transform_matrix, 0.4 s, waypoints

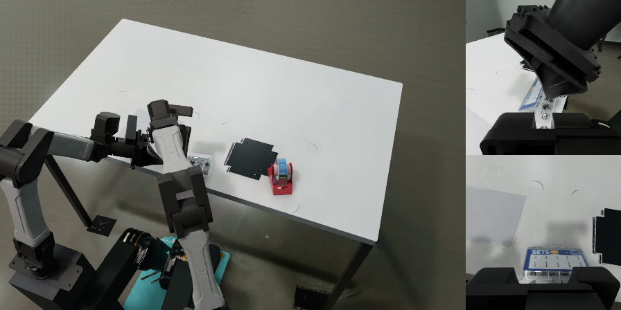R 416 34 74, 53 8 -85, 17 -98 2, 24. L 404 99 40, 39 -85 -35, -91 -42 1, 1. Camera -210 -371 1049, 57 21 -80, 34 -94 0
right matrix: 0.831 0.175 0.528 0.416 0.156 -0.985 0.080 0.034 0.533 0.016 -0.846 0.074; gripper: 0.024
left matrix: 0.159 -0.907 0.389 0.404 -0.313 -0.420 -0.852 0.099 0.936 0.013 -0.351 0.040; gripper: 0.001

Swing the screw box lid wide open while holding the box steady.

right matrix: 0.838 0.174 0.518 0.414 0.153 -0.985 0.085 0.033 0.524 0.008 -0.851 0.074; gripper: 0.020
left matrix: 0.158 -0.908 0.389 0.404 -0.313 -0.419 -0.852 0.099 0.937 0.013 -0.350 0.040; gripper: 0.002
